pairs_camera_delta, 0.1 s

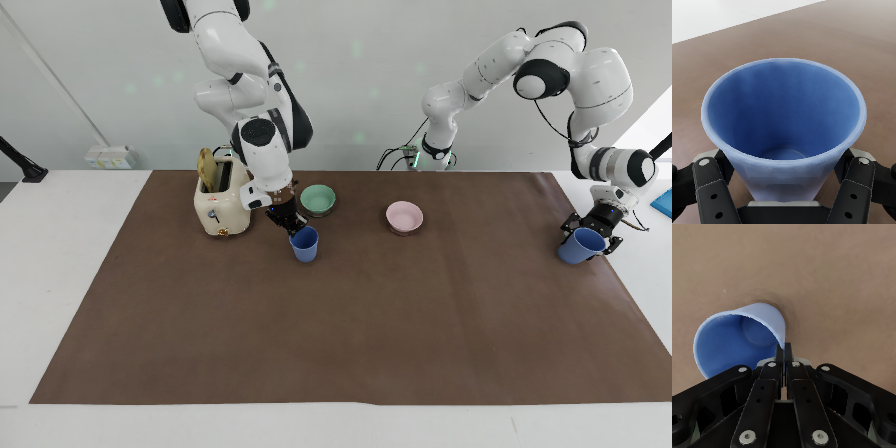R -128 25 837, 8 62 78, -90 -29 32, 3. L 724 80 870, -68 73 -7, -69 -59 42, 73. Camera 788, 1 -59 -81

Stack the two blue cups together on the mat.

R: position x=+0 y=+0 z=+0 grip=-3 | L: position x=-1 y=-2 z=+1 rotation rx=+0.0 ry=-0.4 rz=+0.3 grip=-40
